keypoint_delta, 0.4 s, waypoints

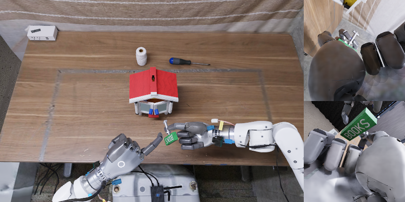R 49 744 251, -95 -30 -6, 30 -95 0, 6, tips -32 -157 228, -27 -168 227, -14 -149 134, 6 -152 126, 27 -156 120. L -15 745 209, 43 49 76, 45 -84 29, 88, tips -55 120 235, -58 220 232, -9 137 133, 10 139 129, 36 142 126. Camera 1037, 0 90 43, 100 0 0

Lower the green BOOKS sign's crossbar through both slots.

R474530508507475516506488523i500500500 L499500500503496502499504499t500500500i500499500m500500500l500500500
